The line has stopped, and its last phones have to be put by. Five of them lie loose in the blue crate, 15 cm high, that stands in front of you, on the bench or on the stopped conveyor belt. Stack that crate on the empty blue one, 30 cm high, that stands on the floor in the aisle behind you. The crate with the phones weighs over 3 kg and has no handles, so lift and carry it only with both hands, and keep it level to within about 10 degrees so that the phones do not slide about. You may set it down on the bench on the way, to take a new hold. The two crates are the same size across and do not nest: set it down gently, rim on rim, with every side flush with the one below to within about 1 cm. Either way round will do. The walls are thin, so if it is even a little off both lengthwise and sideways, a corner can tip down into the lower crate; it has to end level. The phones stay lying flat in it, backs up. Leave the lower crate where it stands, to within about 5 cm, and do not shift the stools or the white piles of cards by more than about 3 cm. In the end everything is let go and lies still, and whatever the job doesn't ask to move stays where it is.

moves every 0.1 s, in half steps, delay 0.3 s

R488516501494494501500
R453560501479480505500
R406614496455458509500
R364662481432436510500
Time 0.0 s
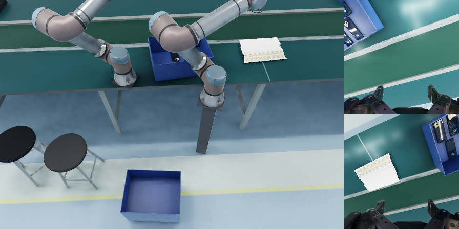C555 R605681557515587547405499532087 L432685612514588545405500531088

R337686465417420506500
R337678449414416502500
R366642448428426499500
R410596458450448498500
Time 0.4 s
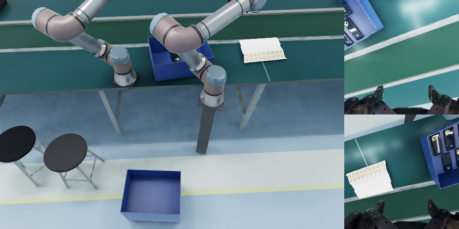C555 R596693557506594535402500518087 L432685612514588545405500531088

R446556472470468497500
R472528484485482497500
R486514493492492500500
R493506498
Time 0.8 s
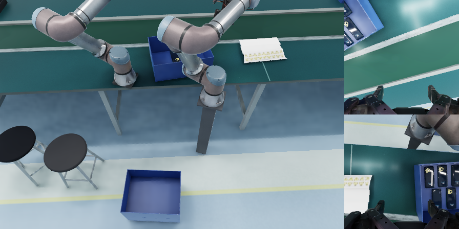C555 R580711551500600506401500488087 L432685612514588545405500531088

R498504499
hold
hold
hold
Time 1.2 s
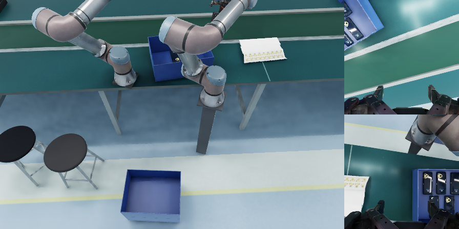C555 R577713550500600501402500482087 L432685612514588545405500531088

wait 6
R496502499501496498500
R486506495501486498500
R472516488502472500500
R454528480500456500500
R437540470500438500500
R421552461500422500500
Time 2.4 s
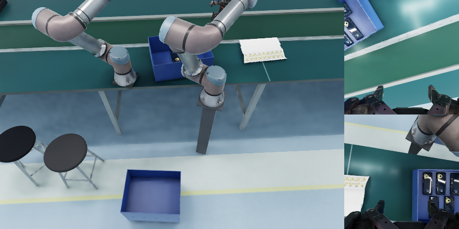C555 R577713550500600501402500480087 L432685612514588545405500531088

R410562452500408500500
R402572443500396500500
R398578436500388500500
R397584430500382500500
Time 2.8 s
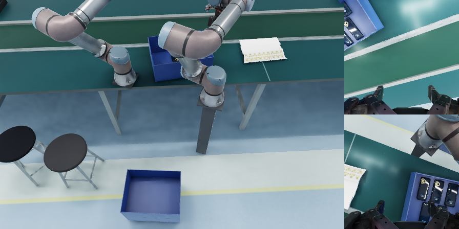C555 R570717547500600501409500458087 L432685612514588545405500531088

R400588425500380500500
R406590424500380498500
R411588423500384498500
R421584427498392499500
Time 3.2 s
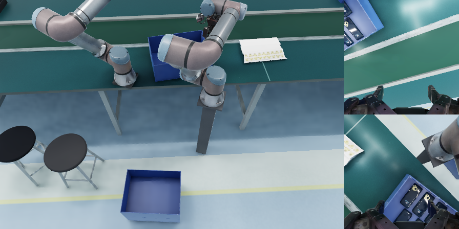C555 R558726540499600501437501422087 L432685612514588545405500531088

R432578430498402499500
R444570437498414500500
R457558449500430500500
R468544460500448500500
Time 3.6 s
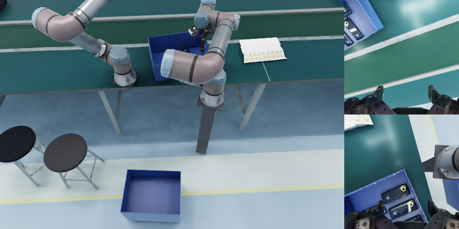C555 R547736531500600501480501402087 L432685612514588545405500531088

R479530474500466500500
R488518484500480500500
R494510491500490500500
R497506495
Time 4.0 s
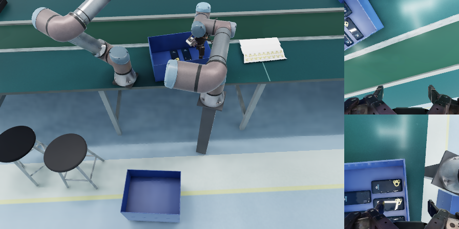C555 R541743525499600500511500401087 L432685612514588545405500531088

R497504497
R498504499
hold
hold
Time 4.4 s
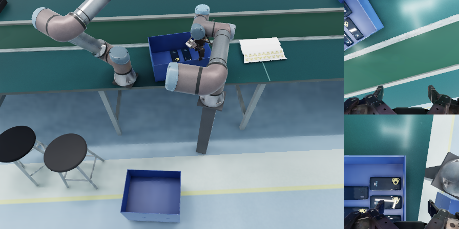C555 R540745524499600501517501401087 L432685612514588545405500531088

hold
hold
hold
L519516502497508503500
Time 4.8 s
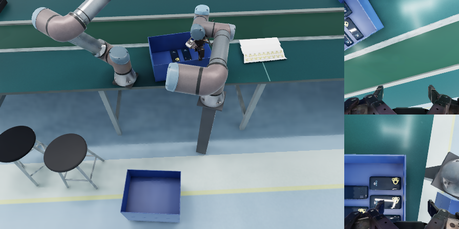C555 R540745524499600500518501402087 L432685612514588545405500531088

L566560501489530513500
L632624493479562524500
L697694471468596537500
L672672471473584531500
L695712437466604539500
L641660444474578529500
L656692411469596534500
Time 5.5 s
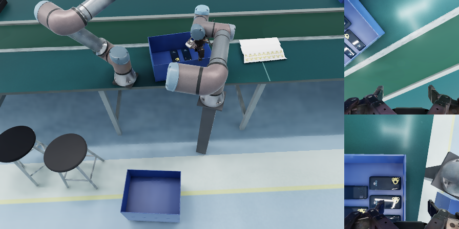C555 R540745524499600500518500402087 L445697612515593535414495550088

L651708383466604537500
L618668400472586529500
L601664391474584527500
L573628408478566522500
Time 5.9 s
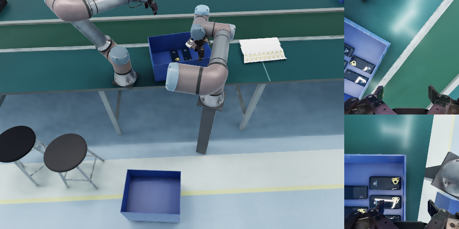C555 R540745524499600500518500402087 L466719605512598517440493580088

L548590433485546516500
L529558456490530511500
L515532476495516505500
L507516488497508503500
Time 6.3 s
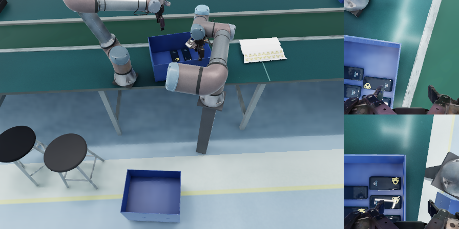C555 R540745524499600500517500402087 L479739593503600503472498596088

L503508495
L501504498
hold
hold
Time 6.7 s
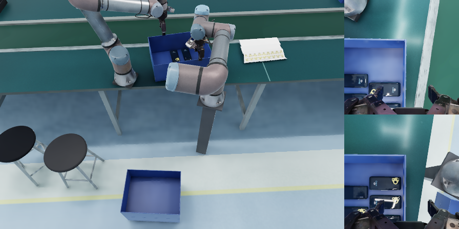C555 R540745524499600500518500402087 L482744589500600500481500598088

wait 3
R500510500 L500510502
R500520500 L500520502
R498530500 L500530502
R498536500 L499534502
R498536500 L499536502
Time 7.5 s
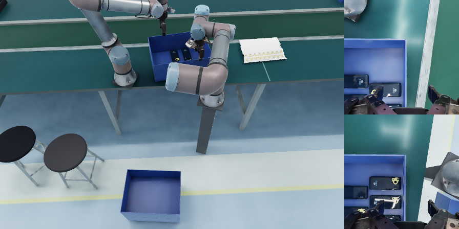C555 R540745524499600500518501402087 L482745588500600500482500598088

R498534499 L499534502
R498530499 L498528500
R498528499 L498526500
R500526498 L498524500
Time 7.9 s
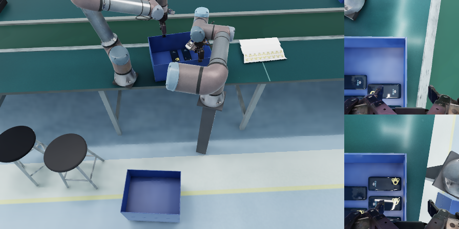C555 R540749524499600501518501402087 L482749589500600500482500598088

R500524500 L500522500
R500522500 L500522500
R500522500 L500520500
R500520500 L500518500
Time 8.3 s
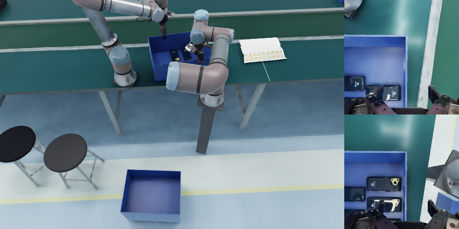C555 R540752524499600501518501402087 L482752589500600500482500598088

R500518500 L500516500
R500516500 L500514500
R500514498 L500512500
R500514498 L500512500
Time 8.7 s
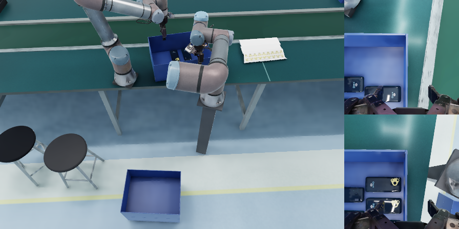C555 R540754524499600501518501402087 L482755589500600500482500598088

R500512498 L500510500
R500512500 L500510500
R500512500 L500510500
R500512500 L498510500
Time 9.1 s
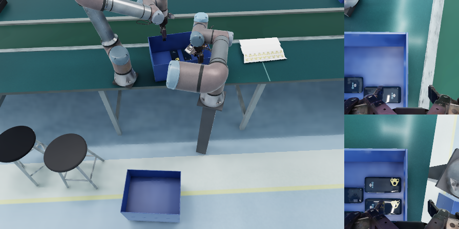C555 R540756524499600501518501402087 L482756589500600500482500598088

R500512500 L498510500
R500510498 L500510500
R500510498 L500508500
R500510498 L500508500
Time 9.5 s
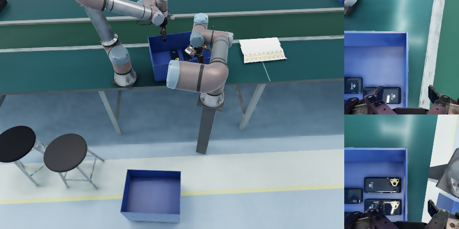C555 R540757524499600501518501402087 L482757589500600500482500598088

R500510500 L500508500
R500512500 L500508500
R500510500 L500508500
R500508500498500500460 L500506500500500500460
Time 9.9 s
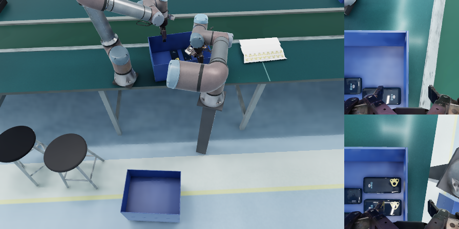C555 R540758524499600501518501402087 L482758589500600500482500598088

R500506500498500500460 L500504500500500500460
R500504498498500500460 L500502500500500500460
hold
R500502498500500500460 L500500500500500500460
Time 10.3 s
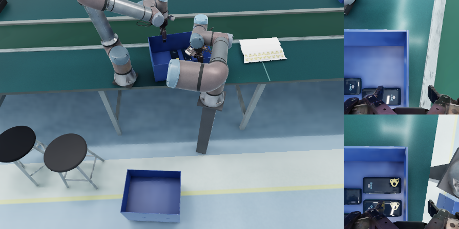C555 R540759524499600501518501402087 L482759589500600500482500598088

R500502500500500500460 L500500500500500500460
R500502500500500500460 L500500500500500500460
R500500500500500500460 L500500500500500500460
R500500500500500500460 L500500500500500500466
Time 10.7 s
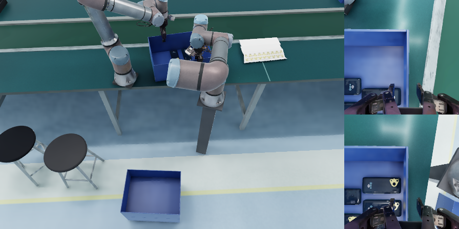C555 R540759524499600500518500402047 L482759589500600500482500598047

R500500500500500500471 L500500500500500500480
R500500500500500500486 L500500500500500500492
R500500500500500500492 L500500500500500500493
R500500498500500500494 L498496500500500500495
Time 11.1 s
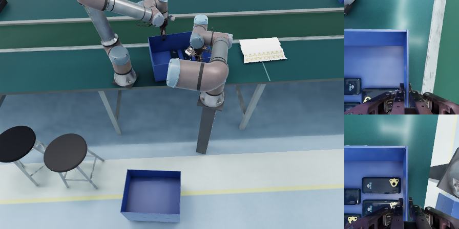C555 R540759524499600500518500402011 L482759589500600500482500598008

R500500498500500500494 L498496500500500500495
R500500498500500500494 L498496500500500500495
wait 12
R500486498 L500482502
R500470498 L500466500
R497446495 L498444500
R495424495 L498422500501502498495
R487404489500504498494 L495402497501504498495
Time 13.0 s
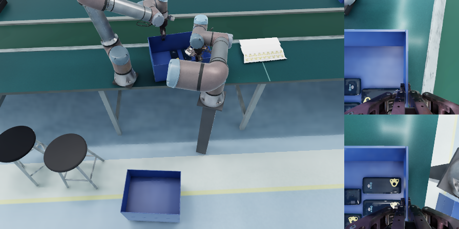C555 R540759524499600500518500402006 L482759588500600499482501598006

R479388480500506498494 L490388494501506498495
R468378469500508498494 L487376487502508500495
R460372460502510500494 L483370481502510500495
R451372450502512500494 L479370474502512500495
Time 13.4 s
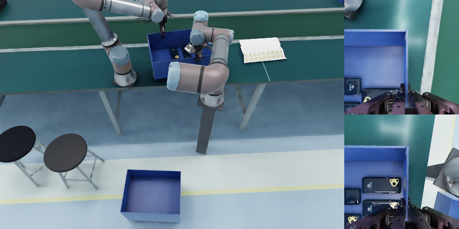C555 R539752523499600500517500401006 L481751588500600499483501598006

R443372444502514500494 L476370471502514500495
R439374434502516500494 L473374465501516498495
R436378431502516500494 L472376459501516498495
R435380425502516500494 L471380456501516498495
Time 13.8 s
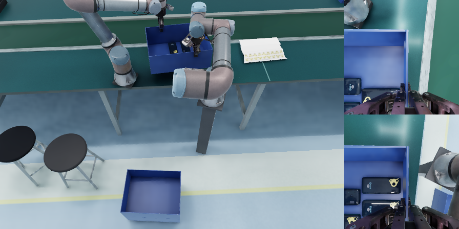C555 R534737518499600499513499401006 L479737586499600499486501599006

R434382423502514500494 L471382449500516498495
R435384419502514500494 L470382445500514498495
R437384418502514500494 L471382441500514500495
R440386414500512500494 L472384437502512500495
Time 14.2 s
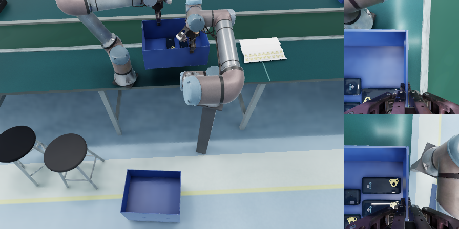C555 R527723510500600500507500400006 L476723581500600500493500600006

R444388411500512500494 L473386432502512500495
R449390407500512500494 L476390426501512498495
R452394405502510501494 L477394421501510498495
R459404405502510501494 L480404418501510498495
